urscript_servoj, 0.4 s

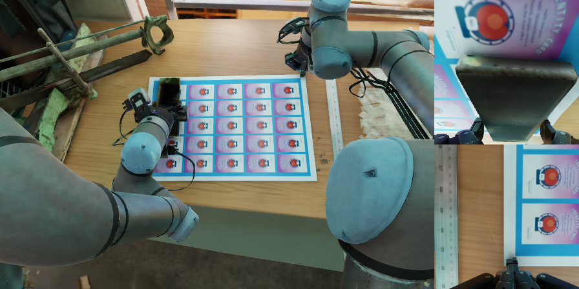R joints 94 -43 71 -124 -90 -1, 774 -142 15, 11 1 -99, -10 100 0, 0. L joints 58 -54 131 -209 -62 -26, 621 249 23, 76 9 -64, -11 99 0, 71. Camera 196 6 802, 37 10 -92, 12 -99 -6
servoj([1.6377, -0.7493, 1.2362, -2.1558, -1.5669, -0.0150]) # right
rq_move(255) # right
servoj([1.0102, -0.9450, 2.2867, -3.6554, -1.0772, -0.4622]) # left
rq_move(49) # left

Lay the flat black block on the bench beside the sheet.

servoj([1.6391, -0.7469, 1.2377, -2.1529, -1.5677, -0.0140]) # right
servoj([1.0308, -0.9451, 2.2939, -3.6664, -1.0914, -0.4410]) # left
rq_move(168) # left
